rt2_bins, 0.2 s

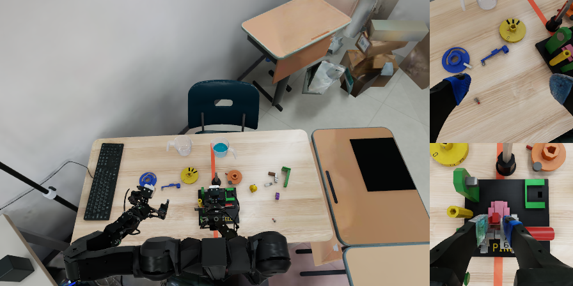R 264 -1 122, 63 3 -78, 3 -100 -1, 17. L 265 233 200, 67 -32 -67, -43 -90 0, 91. Camera -87 -10 1242, 50 0 -87, -3 -100 -2

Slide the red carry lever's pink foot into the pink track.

0 117 128 142 127 128 129 204 128 128 128 128 128 128 1
